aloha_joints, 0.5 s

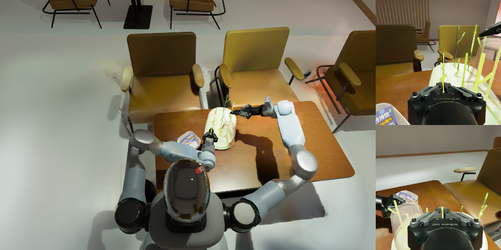R joints -150 -33 117 54 66 -2 -75, 625 -274 194, 26 85 -46, 96 -29 1, 5. L joints 155 87 -100 -97 -101 -18 -78, 577 -162 91, 92 -19 -35, -20 -98 1, 5. Camera -174 7 1234, 56 -1 -83, 0 -100 1
[2.702, 1.514, -1.738, -1.689, -1.771, -0.308, -1.364, 0.05, -2.615, -0.573, 2.039, 0.937, 1.152, -0.037, -1.313, 0.04]

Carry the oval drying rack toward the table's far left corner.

[2.699, 1.532, -1.698, -1.675, -1.774, -0.340, -1.357, 0.00, -2.603, -0.577, 1.969, 0.933, 1.197, -0.003, -1.298, 0.00]
